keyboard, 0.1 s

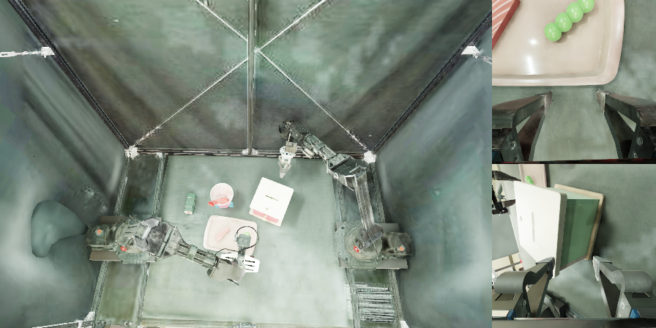R 156 1120 501, -14 71 -69, 15 71 69, 49. L -28 1218 155, 2 94 35, 98 4 -17, 51. Camera 1237, 0 90 44, 100 0 0

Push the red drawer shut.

R> z2 L> a1 r16 s4
